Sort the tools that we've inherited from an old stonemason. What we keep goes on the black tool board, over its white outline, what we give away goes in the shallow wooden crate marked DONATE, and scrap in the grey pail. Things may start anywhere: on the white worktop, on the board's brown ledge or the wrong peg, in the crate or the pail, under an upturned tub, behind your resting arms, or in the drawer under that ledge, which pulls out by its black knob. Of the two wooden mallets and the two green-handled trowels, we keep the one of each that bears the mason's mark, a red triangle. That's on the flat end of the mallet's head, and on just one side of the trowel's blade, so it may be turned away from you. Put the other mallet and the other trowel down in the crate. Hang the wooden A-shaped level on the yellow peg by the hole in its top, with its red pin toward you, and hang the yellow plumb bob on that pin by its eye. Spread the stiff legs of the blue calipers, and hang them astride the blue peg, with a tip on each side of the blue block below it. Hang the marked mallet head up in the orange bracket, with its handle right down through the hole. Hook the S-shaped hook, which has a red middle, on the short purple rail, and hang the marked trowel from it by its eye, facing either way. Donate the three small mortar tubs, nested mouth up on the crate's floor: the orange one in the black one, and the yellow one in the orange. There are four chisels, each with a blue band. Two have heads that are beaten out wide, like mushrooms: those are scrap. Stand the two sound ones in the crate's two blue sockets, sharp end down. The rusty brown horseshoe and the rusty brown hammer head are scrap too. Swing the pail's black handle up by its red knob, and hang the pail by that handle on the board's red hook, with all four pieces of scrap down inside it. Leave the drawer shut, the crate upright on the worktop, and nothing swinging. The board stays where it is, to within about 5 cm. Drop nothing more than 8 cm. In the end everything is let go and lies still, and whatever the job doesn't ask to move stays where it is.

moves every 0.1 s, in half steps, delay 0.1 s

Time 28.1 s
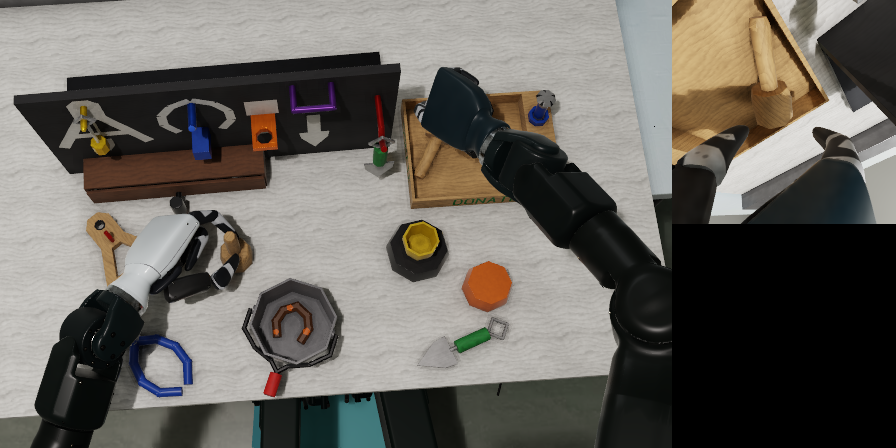C573 R536785378498588548415473545057e582728295 L464791332587550502498500600018e410780242

L498502500500500500488
L500502500500500500488
L498502500500500500488
L498502500
R509480483493502512500 L498480500502498500490
R518460465486502525500 L498458500504498498490
R529428446477506541505 L502420502514498493490
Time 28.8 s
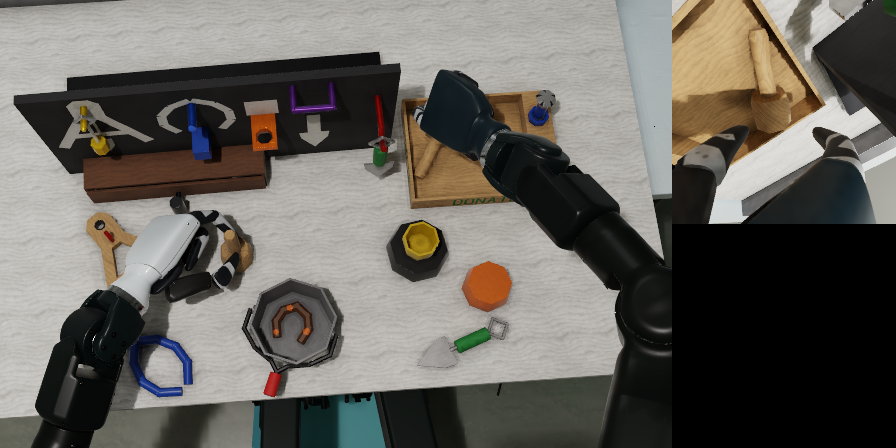C573 R535784375492589544417470546057e585727294 L464790332587550502498500600016e410780242

R534410432471510550505 L501392508523498489490
R515404427469510554508 L505374512533496486490
R497408428466508556508e571474460 L509368517537494482490
R462422430466506556510e548490473 L513386515537496480490
R438434432466506556507 L515402515537496480490
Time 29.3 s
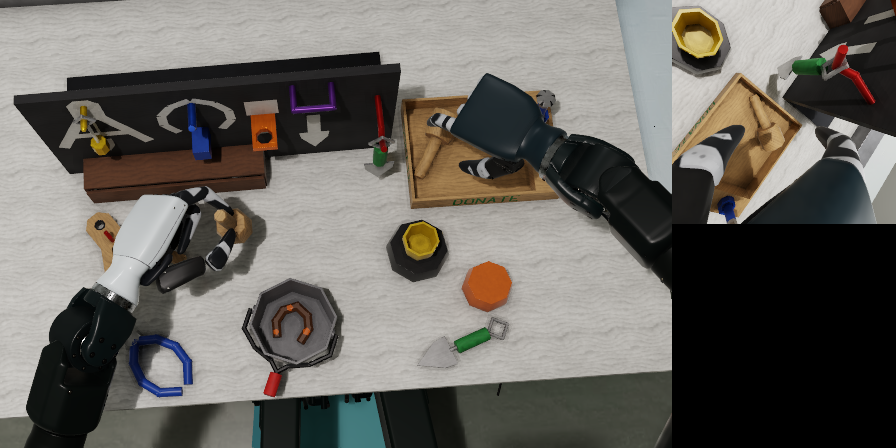C573 R531761356447583519443449564065e602722286 L465763335591537517492476597016e411779244

R410448438467506554508 L513426511533496484490
R397466443467504550507 L512442507527498486490
R381480452469502548507 L506466502515500491490
R369488456471500546505 L502486502506500496490
R360500463473498544500 L498494502
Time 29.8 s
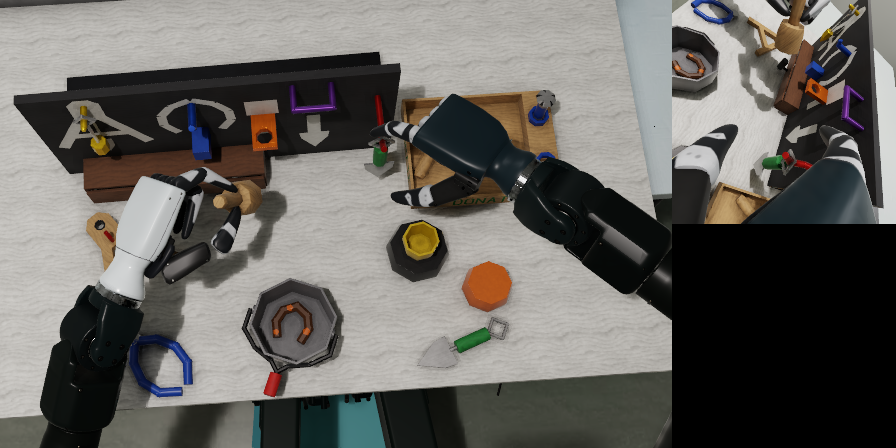C573 R507748346416554506473448581072e600729287 L468752336594525523488460591016e415781245

R356506467473498542500e412590529 L498494500
R367514474476498537500e408588522 L498494500
R379518476478498533500 L498494500
R407520484483498523500
R427514487487498517500
